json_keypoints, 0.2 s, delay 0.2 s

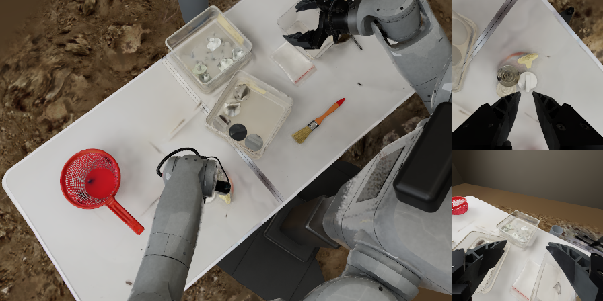R 359 -323 240, 79 16 -59, 24 -97 5, 79. L 331 142 72, -1 -2 -100, -45 89 -1, 22. Camera 204 206 1060, 13 -19 -97, -82 -57 0
{"right": {"points": [264.4, -342.5, 310.3, 347.9, -275.1, 237.1, 371.1, -371.0, 242.1]}, "left": {"points": [331.3, 144.2, 192.3, 321.1, 161.0, 72.1, 340.2, 123.3, 72.6]}}

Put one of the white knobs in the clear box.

{"left": {"points": [326.8, 143.0, 165.8, 316.8, 159.9, 45.5, 336.0, 121.8, 46.1]}}
